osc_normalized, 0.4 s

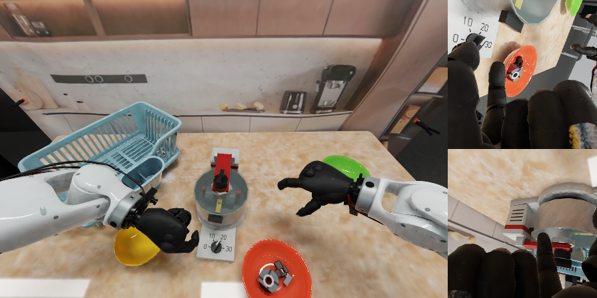R 433 -194 157, -7 45 -89, -85 -49 -18, 62, tips -25 -116 192, -19 -185 191, -10 -141 106, 3 -138 95, 18 -131 88. L 351 84 131, 25 -24 -94, -41 -90 13, 22, tips -3 138 180, -2 171 178, -14 141 92, 4 140 85, 17 139 82. Camera 170 -9 615, 70 1 -71, 1 -100 0

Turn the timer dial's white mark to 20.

[0.000, 0.000, 0.000, 0.000, 0.000, 0.000, -0.38, 0.000, 0.000, 0.000, 0.000, 0.000, 0.000, 0.000, 0.000, 0.000, 0.000, 0.000, 0.000, 0.000, 0.000, 0.000, 0.216, 0.324, 0.248, -0.087, 0.210, 0.367, 0.43, 0.000, 0.000, 0.000, 0.000, 0.000, 0.000, 0.000, 0.000, 0.000, 0.000, 0.000, 0.000, 0.000, 0.000, 0.000]
